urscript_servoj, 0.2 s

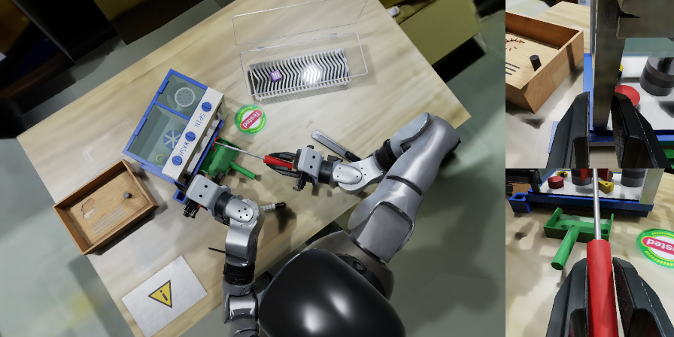R joints -15 -82 85 -23 38 -48 -38, 208 -148 55, 88 40 -26, 42 -91 0, 17. L joints -29 -1 -42 -10 -32 31 75, 330 11 75, 92 20 -34, 21 -98 0, 13. Camera 149 -13 835, 10 -12 -99, -76 -65 0
servoj([-0.2661, -1.4273, 1.4759, -0.3938, 0.6595, -0.8425, -0.6619]) # right
rq_move(203) # right
servoj([-0.5022, -0.0176, -0.7390, -0.1796, -0.5616, 0.5444, 1.3149]) # left
rq_move(215) # left

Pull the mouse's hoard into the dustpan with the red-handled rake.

servoj([-0.2661, -1.4274, 1.4743, -0.3938, 0.6595, -0.8425, -0.6613]) # right
rq_move(255) # right
servoj([-0.4991, -0.0365, -0.7720, -0.1776, -0.5636, 0.5444, 1.3406]) # left
rq_move(255) # left
